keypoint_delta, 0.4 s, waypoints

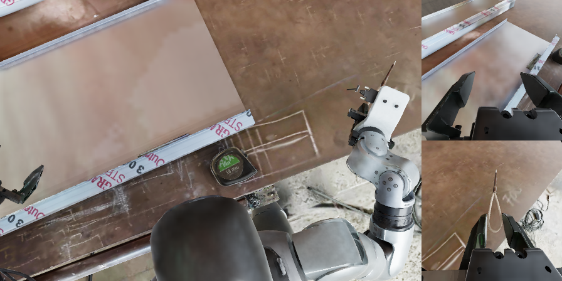R 308 862 191, 32 71 63, 90 -1 -44, 25. L -334 794 87, 35 58 73, 91 -1 -42, 81. Camera 956, 0 99 15, 100 0 0

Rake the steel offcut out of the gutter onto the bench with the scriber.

R505490509484503494441504525 L500500500504500498496500502
